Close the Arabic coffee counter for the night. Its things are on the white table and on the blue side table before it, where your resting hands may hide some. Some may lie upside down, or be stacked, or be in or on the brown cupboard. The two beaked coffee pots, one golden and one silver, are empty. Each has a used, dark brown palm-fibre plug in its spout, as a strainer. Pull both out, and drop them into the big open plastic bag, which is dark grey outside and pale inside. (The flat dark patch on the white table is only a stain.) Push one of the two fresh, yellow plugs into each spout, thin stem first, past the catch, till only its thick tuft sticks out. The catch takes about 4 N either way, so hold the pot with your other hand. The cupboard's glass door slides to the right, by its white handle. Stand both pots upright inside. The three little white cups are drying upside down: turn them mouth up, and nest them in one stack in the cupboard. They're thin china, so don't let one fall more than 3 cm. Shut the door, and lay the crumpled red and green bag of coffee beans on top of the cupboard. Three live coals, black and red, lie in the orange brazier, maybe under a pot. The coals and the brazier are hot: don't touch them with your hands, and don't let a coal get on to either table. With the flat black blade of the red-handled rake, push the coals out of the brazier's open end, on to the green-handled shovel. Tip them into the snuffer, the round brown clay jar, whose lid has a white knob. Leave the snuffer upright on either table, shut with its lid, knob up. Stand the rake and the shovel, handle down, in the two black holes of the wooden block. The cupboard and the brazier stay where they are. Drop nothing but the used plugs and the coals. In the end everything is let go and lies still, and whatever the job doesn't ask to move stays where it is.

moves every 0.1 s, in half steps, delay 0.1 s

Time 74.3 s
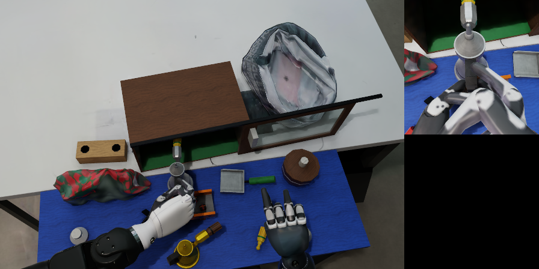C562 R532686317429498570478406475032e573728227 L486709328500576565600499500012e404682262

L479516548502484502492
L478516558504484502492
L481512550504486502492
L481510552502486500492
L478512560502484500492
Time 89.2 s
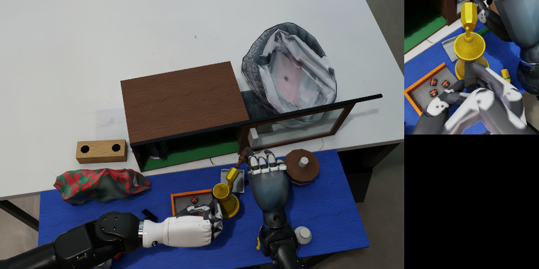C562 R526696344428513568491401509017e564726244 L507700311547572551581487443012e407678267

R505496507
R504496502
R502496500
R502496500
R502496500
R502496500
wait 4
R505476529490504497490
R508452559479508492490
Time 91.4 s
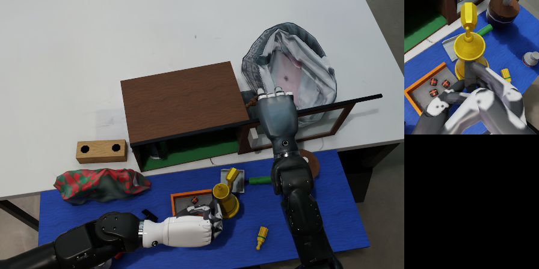C562 R534687376441555559480419556017e564710276 L507701311547572551581487443012e408678268

R526486563469508489490
R529490557469508489490
R535494550469508489490
R540500546469510489490
R548508539469512489490
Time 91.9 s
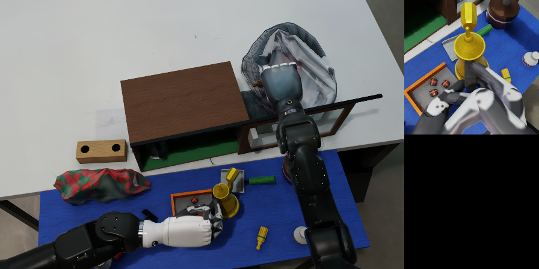C562 R542690389451577541478444580017e565694292 L507701311547572551581487443012e408678268

R553514533467512489490
R558522526469512487490
R560526520473512487490
R547520513481510490490
R546528507481510492490
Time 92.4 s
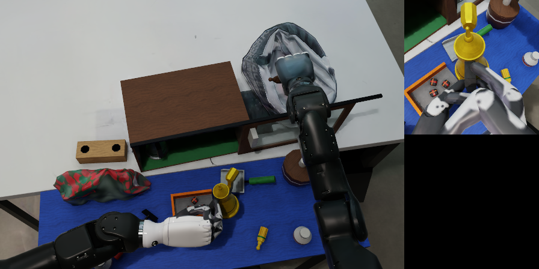C562 R553697394461589525482466592017e567681299 L507701311547572551581487443012e408678268

R550540503481510490490
R554546501481510490490
R548546499483510490490
R540538500489508491490
R530532499493506493490
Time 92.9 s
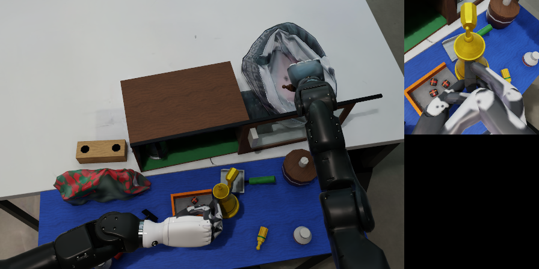C562 R564708395469594514487482597017e568675302 L507701311547572551581487443012e408678268

R524526498493506493490
R518524498495506493490
R508518499496504496490
R504516498
R502516498498502496490
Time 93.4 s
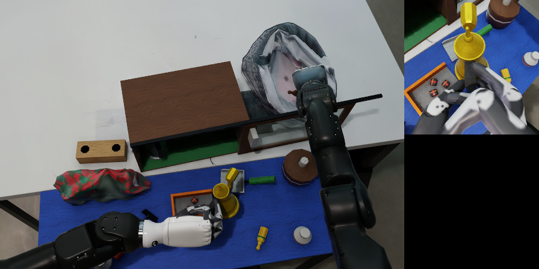C562 R569714394472596510491487599017e568673303 L507701311547572551581487443012e408678268

R502512498
R498514498
R496514500
R498518498
R496512498500500498520
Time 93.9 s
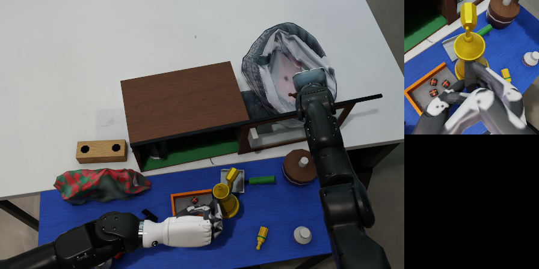C562 R570717394474596510491487599017e567673303 L507701311547572551581487443012e408678268

R498506498500500498520
R498504498498500498511
R498506498498500498505
R498504498
hold
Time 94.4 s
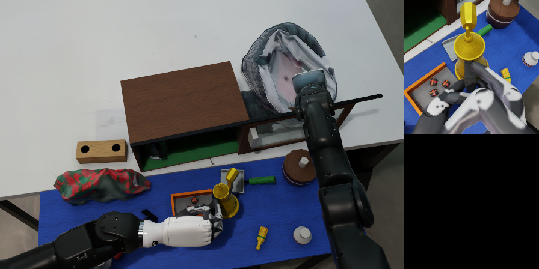C562 R570718394474596510491487599028e567673303 L507701311547572551581487443012e407678267

hold
R500504498
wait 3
R502478500 L476492484509488493492
R504454500 L451486469519476488492
R506432501501494490500 L440488460517474486492
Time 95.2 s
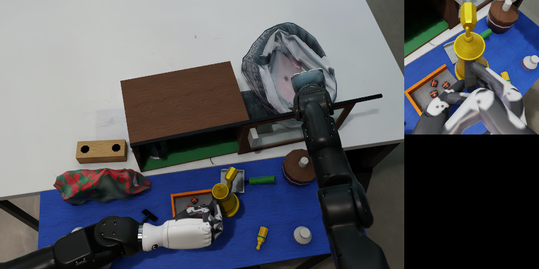C562 R569716394474596510491488599028e567673303 L506698310547567557583488446012e406680265

R510422499502490482500 L444494460514478485492
R510430501504490484500 L457494468511482487492
R515432495504488484505 L476500482503490494492e489530453
R517428488504486482505 L491502493e499524472
R521424486504486482500
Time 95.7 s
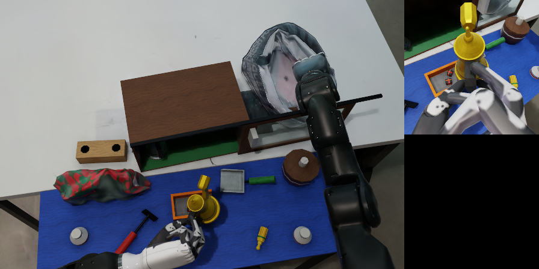C562 R569699393486599508480489597029e570672303 L495697304542558570590486458012e398685250

R522430476506484480500 L502498496
R521432468508482479500
R519450472506484484500
R516468459506480482500e572510483
R511474445508474479500e589514473 Le503514490
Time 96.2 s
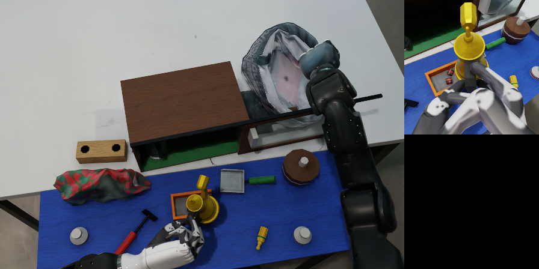C562 R570683386500599513462488592029e579674301 L495697304542558570590486458012e399687249

R519488434510476479500 Le503516488
R521506428510478483500
R510520443505482486500e572520463
R504536444501484490500e568514465
R506530442505484490500
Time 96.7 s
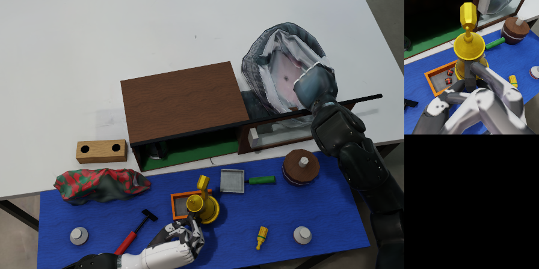C562 R567682372510597521441489580029e595679294 L496697304542557570590486458012e399688248

R498532438507482491500
R498532458501488494500e547502472
R494538457501490494500e545496474
R499528452505488492500
R490530443505484494500
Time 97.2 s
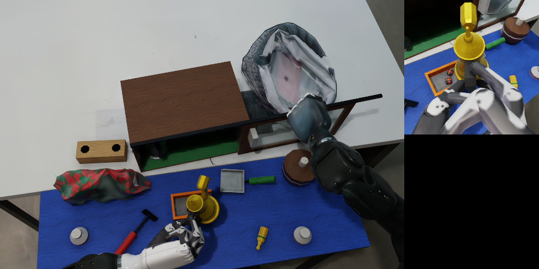C562 R564689360512596526430490571029e605682287 L496697304542557570590486458012e399689248

R494534459500490496500
R490536459500490496500e522508476
R485540450500488496500e523512474 Le503508494
R482542442500486496500 Le503510494
R492532461500492498500
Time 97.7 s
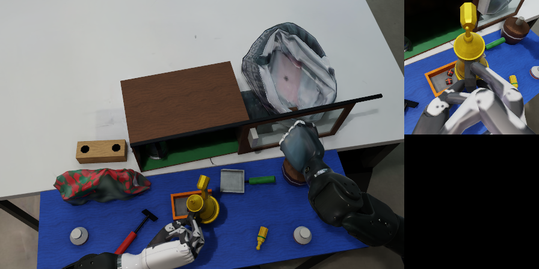C562 R559696349512595530423490562029e610686281 L496697304542557570590486458012e399689248

R486538458498490498500
R479540452500488498500
R472550441498486498500
R480538456496492500500
R478538456496492500500
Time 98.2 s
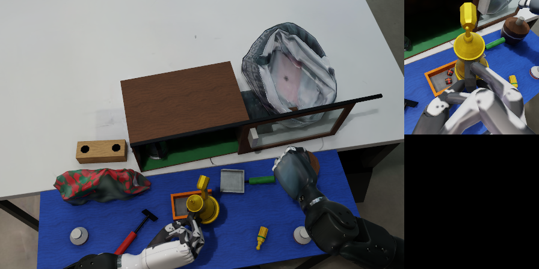C562 R555706337512594532417493555030e612693274 L496697304542557570590486458012e399690247

R477540449500488500500
R474548441498486500500
R482540456496492500500
R485534464496494500500
R485528466498494500500
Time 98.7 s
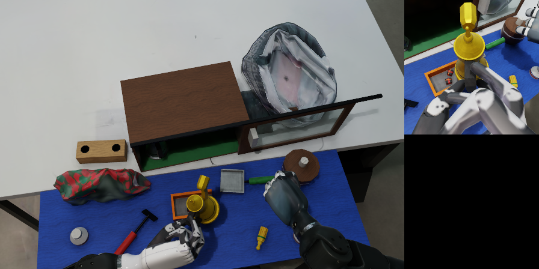C562 R550712328511594534413493549030e612699268 L496697304542557570590486458012e399690247

R485528466498494500500
R487522473498494500500
R488518479
R492514483498496502500
R491512485
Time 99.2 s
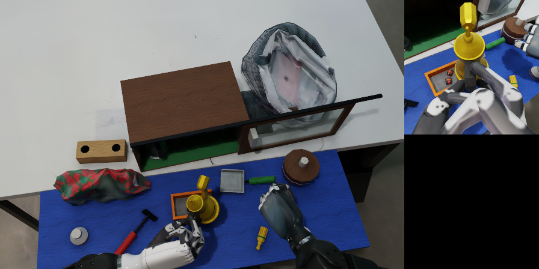C562 R547717323510594534411493546030e611702264 L496697304542557570590486458012e399690247

R493512485498496500500
R493512485
R495510487
R495508489
R497504494
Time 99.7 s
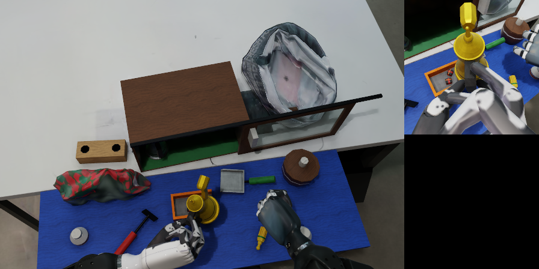C562 R546719320509594533411493544030e611704262 L496697304542557570590486458012e399690247

hold
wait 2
R490520479500492498500
R480540458498488498500
R486538462494492497500
R486536460494492499500
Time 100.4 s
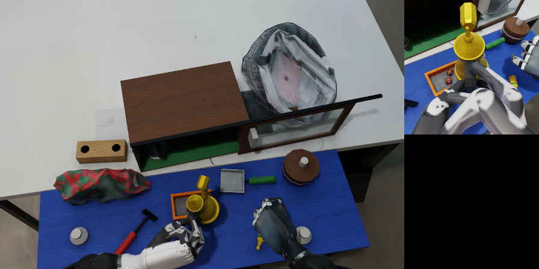C562 R544724315509594533408495540030e611706259 L496697304542557570590486458012e399690247

R478538454498488500500
R482536456496490500500
R487538467494494499500
R488536477498492500500
R495538489
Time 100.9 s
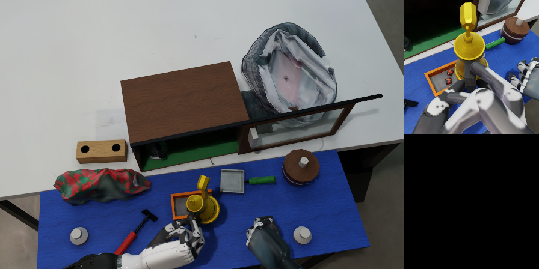C562 R539731307506594533405495532030e611709252 L496697304542557570590486458012e399690247

R502536498
R506528505
R504522502
R502514500498502500473
R502506500498502500473
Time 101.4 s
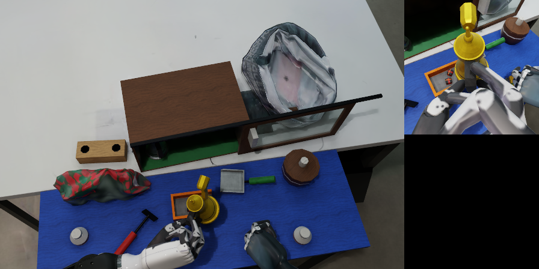C562 R539737307506594533405496530024e611710249 L496697304542557570590486458012e399690247

R500502500500500500491
R500500500500500500492
R502502500500500500492
R504488502
R504476504
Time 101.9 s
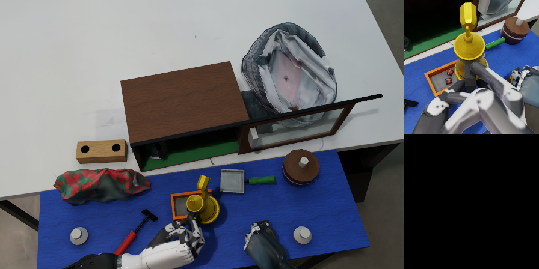C562 R539737307506595532405496530017e611710250 L496697304542557570590486458012e399690247

R504462504
R503454506
R501468506
R501484506
R504496504
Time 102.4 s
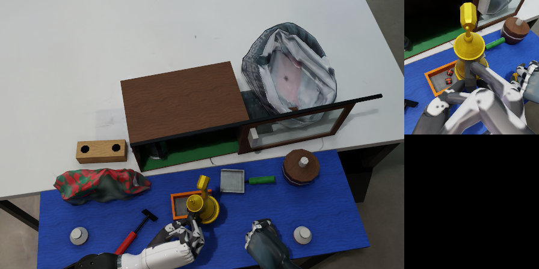C562 R539731306505595532405495530017e611709252 L496697304542557570590486458012e400690247

R504498502
R504498502
R504498502
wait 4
R490484515507500513490 L513500515502500502492
R481466530514498525490 L525498533503500506492
R478460536517496532490 L534492542503498506492
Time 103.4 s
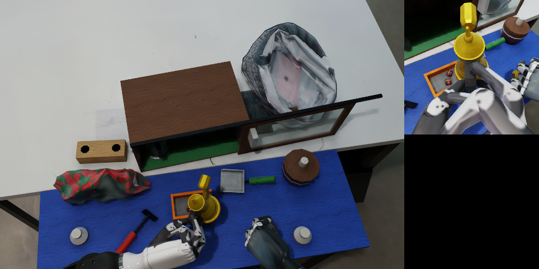C562 R537728308499594535405489529017e612708252 L497697305541558570590487458012e401690248

R482462536517496532490 L534488544505498507492
R482464536517496530490 L522492526
R480464536517496530490 L509496511
R480464536515498532490
R480464538515498532490
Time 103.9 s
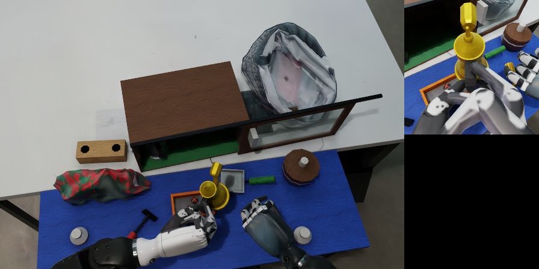C562 R532717319472583549412458521017e612708252 L502696311539557572590491458012e405690256

R474462538517496532490e465528488 L498502504
R474460540517496532490e455534488 L498500504
R470462537515496536490
R466462537515494536490
R467454545517496534490
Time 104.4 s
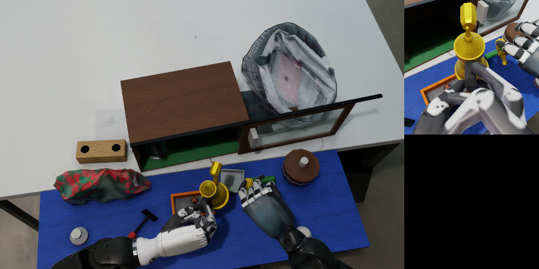C562 R527706329449564558427433510017e604713252 L502696311539557572590491458012e405690256

R469448551519496532490e424532513
R467446551517494532490e414532512
R461454544513494535490
R465472525510496523490
R469466529512496521490
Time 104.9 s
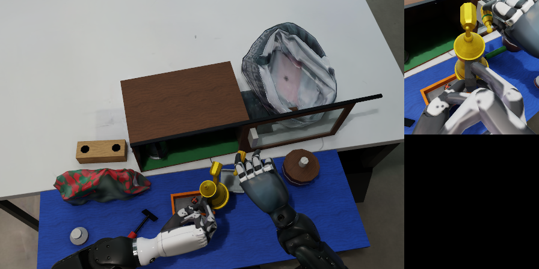C562 R521695341434540563446416497017e590718256 L502696311539557572590491458012e405690256

R477458534514496525490e432508521
R479464532510498521490e432508517
R470472519510496523490
R468476515510494523490
R476478518508496519490
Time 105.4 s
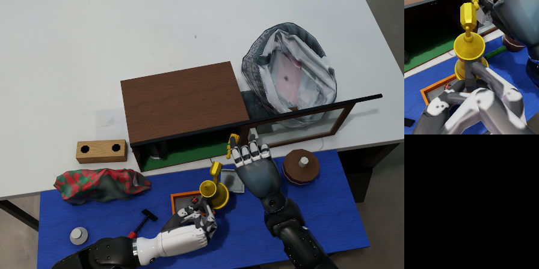C562 R517687348427521564463408487017e578719260 L502696311539557572590491458012e405690256

R483478512509498515490
R482484502510498517490e448504499
R482490494510498521490e440508492
R475498489506496519490
R475502485503496510490
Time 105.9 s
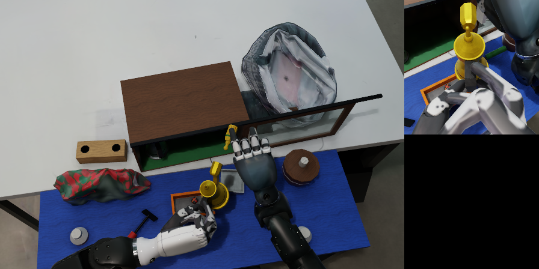C562 R516683350424504565477405479017e568719262 L502696311539557572590491458012e405690256

R485504484
R490506483
R495504487
R495504491e485506486
R497502494e485506488
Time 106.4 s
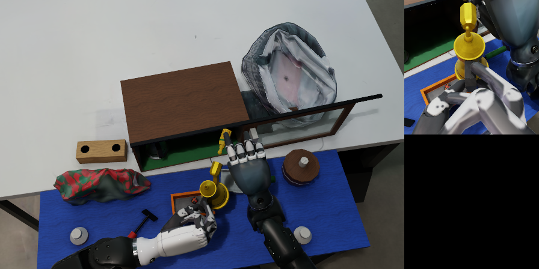C562 R513683348423502564480404478017e565720261 L502696311539557572590491458012e405690256

R497504494
R495504493
R496502496
hold
hold
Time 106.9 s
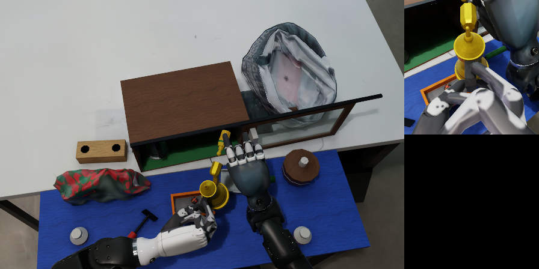C562 R513683347423501564480404478017e563720260 L502696311539557572590491458012e405690256

hold
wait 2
R503500494
R505498490502502498490
R507500491
R505502490
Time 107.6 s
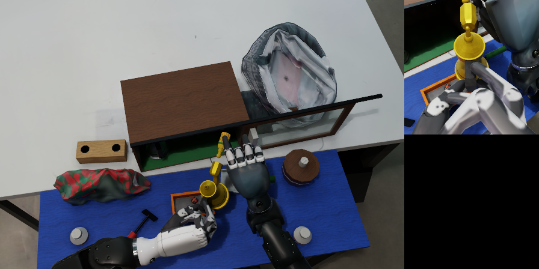C562 R513683346423501564480405477017e563721259 L502696311539557572590491458012e405690256

R503502490500502500490
R502504496e491504489
R502504500e491502493
hold
hold
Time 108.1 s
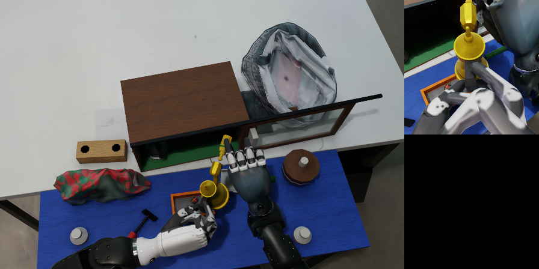C562 R513683344424501565479405477017e563722257 L502696311539557572590491458012e405690256

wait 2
R497504494
R493506487
R492508481
R492506481
R495506487
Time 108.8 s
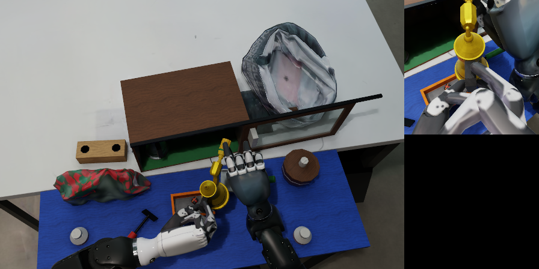C562 R512683342424501565479405477017e562722255 L502696311539557572590491458012e405690256

R495504489
R495504489
R493504487
R491506485
R490506483
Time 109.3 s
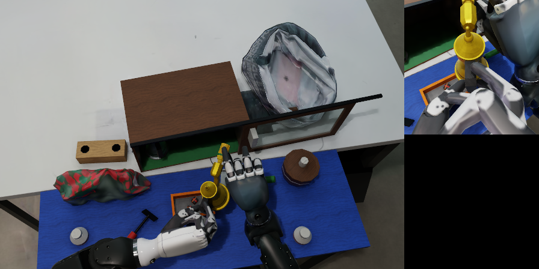C562 R512684339425500566480405477017e561723252 L502696311539557572590492457012e405690256

R489506485
R495504491
R496502496e491502493
R494502497
R494502497
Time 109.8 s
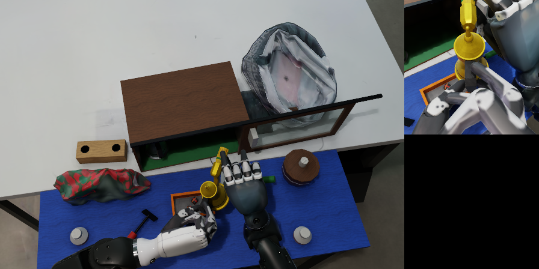C562 R511685338425501566479405477017e561724250 L502696311539558572590492457012e405690256

R494502497
R494502497
R496502498
R496502498
R496502498
R496500498
R496500498
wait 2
R498500498500500500522
R498500498500500500522
R500500500500500500512
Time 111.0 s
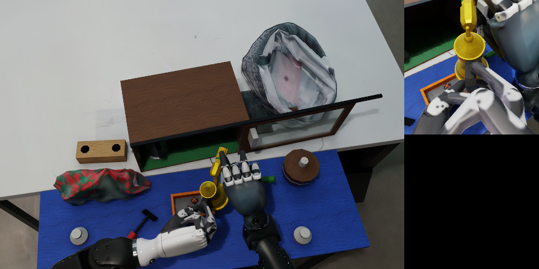C562 R510685337424501565479405477024e560724250 L502695312539557572590492458012e405690256

R513496507 L503508494
R513496507 L503508494
R508496505 L502506496
R506498503 L502504496
R514504499 L502504496
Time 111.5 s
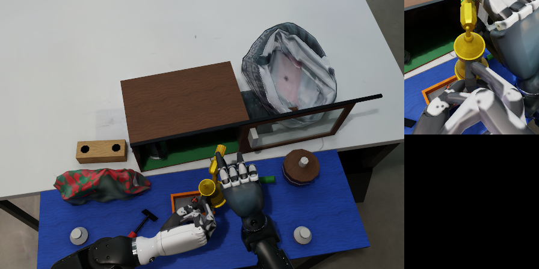C562 R509686337423501564479405478029e560724249 L502695312538557573591492459012e405690256

R525510494 L500504498
R535516491
R539524488
R536532485495500487509 L513522515492494503492
R530536483490500477509 L525544533485488507492
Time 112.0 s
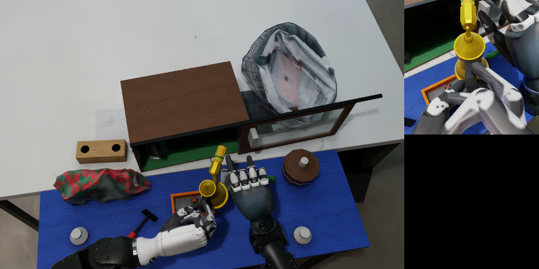C562 R515687335424501565480405477031e564725247 L502696312538558572591492459012e406691256

R525534486490500477505 L529542531487490507492
R528532485490498477500 L526532543491490505492
R528534485488498475500 L523526556493488505492
R529530487490500475500 L520524562493486505492
R530534485491500473500 L516522566496488504492
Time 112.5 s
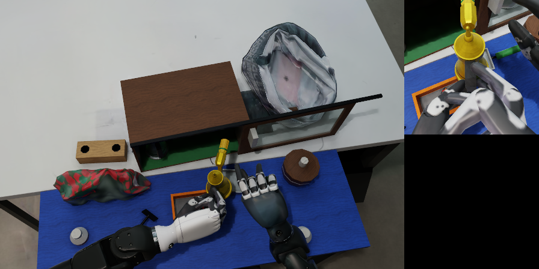C562 R521694332425519564463409484034e576726242 L507707323526567569595494470012e414694262

R530536483489498471500 L513518570498488504492e538490540
R528530485490498475500 L510512559498488504492e531486535
R529528487492500477500 L510508561500490502492
R528530485490500477500 L509508567500488502492
R528532485490500475500 L509512573498488502492
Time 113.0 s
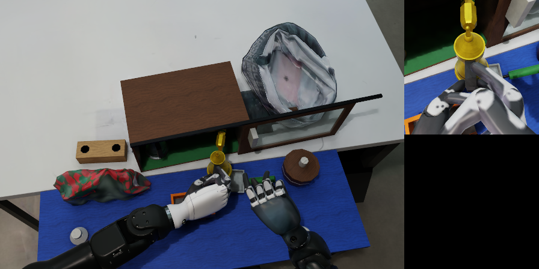C562 R527700329430538561446417490034e587724238 L509712338517570569598497480012e423693270

R530532483489498473500 L509510573498488502492
R532534483489498473500 L506508577500488502492
R528528485490498477500 L505502567500490502492
R530530485488500475500 L503502567500488504492
R532534483489500471500 L503502573500486504492
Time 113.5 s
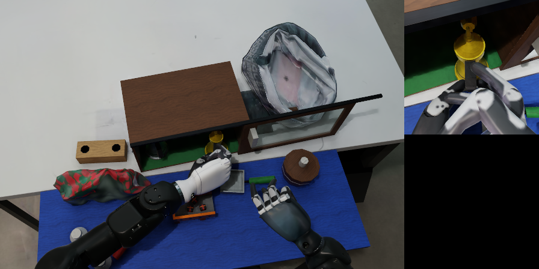C562 R533706325439556556430429496034e598721236 L509718354507573568599500490012e434692276

R528526485492498477500e562468502 L504498557500490502492
R532530485490498475500e570460507 L504500543498490502492
R542534486489498467500 L503506534498490502492
R533520491494500475500 L502504522498492502492
R527518491494500479500 L503506508
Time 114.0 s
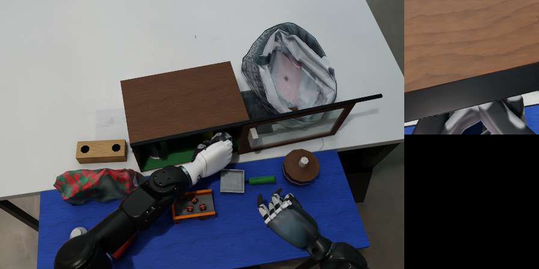C562 R540713321452572550417445501034e611714236 L509721365499575566600503499012e443690281

R525524488490498477500e551460515 L502508504
R525524486490498477500e555454517 L500512502
R529514495496500480500 L500508500502500500528
R526508501498500484500 L500504500502502500528
R518510498497500488500e529470515 L498502500500502500517
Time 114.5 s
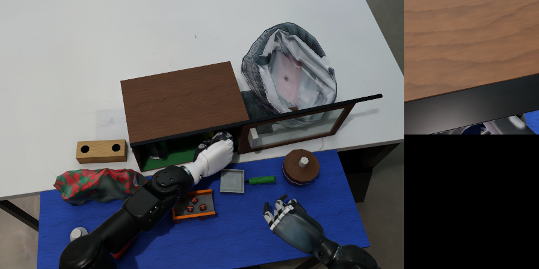C562 R545719318464582544409459503034e619707238 L510722366499575567600502500022e445691281

R515510495497500488500e528470517 L496504500500500502505
R516506498497500488500 L496504502
R516504500497500490500 L496504502
R512506499497500490500 L498502502
R508504499499500494500e513482511
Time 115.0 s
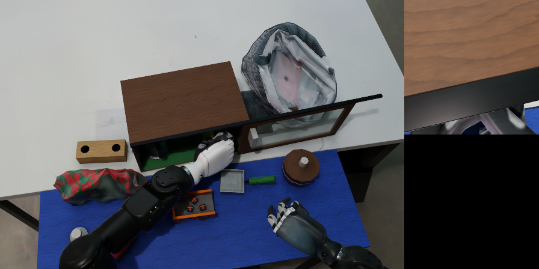C562 R548721317471586542406467504035e624702240 L510721366499574567600502499031e445691281

R502500500e509486511
R504498504
R504498504
R504500502
hold
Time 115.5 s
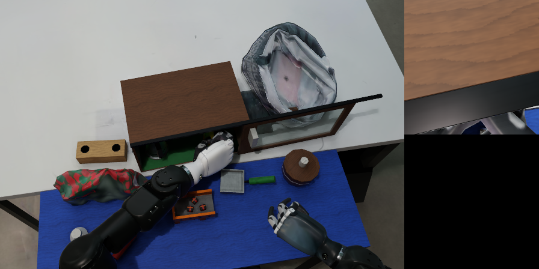C562 R548721317472587541405468503035e625700241 L510721366499574567600502499031e445691281

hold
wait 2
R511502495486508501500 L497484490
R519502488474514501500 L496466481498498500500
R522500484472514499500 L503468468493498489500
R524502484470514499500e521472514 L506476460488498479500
